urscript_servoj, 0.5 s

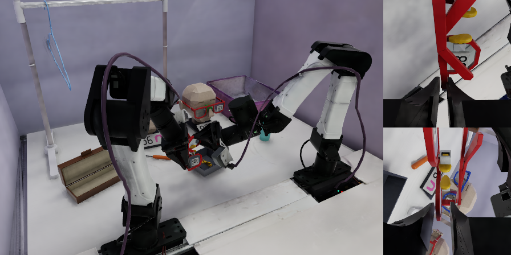R joints 65 89 30 33 4 -97, 220 45 124, 45 78 -43, 8 45 89, 18. L joints -34 75 51 -54 23 -9, 139 126 115, -7 -45 -89, -44 -79 43, 9. Camera -466 417 610, 78 -39 -49, -45 -89 1
servoj([1.1277, 1.5513, 0.5290, 0.5701, 0.0691, -1.6953]) # right
rq_move(205) # right
servoj([-0.5885, 1.3161, 0.8970, -0.9382, 0.4075, -0.1631]) # left
rq_move(229) # left

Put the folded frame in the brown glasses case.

servoj([1.1383, 1.2685, 0.4164, 0.4022, 0.0818, -1.6876]) # right
rq_move(204) # right
servoj([-0.5527, 1.2837, 0.8803, -0.9291, 0.3884, -0.2698]) # left
rq_move(255) # left
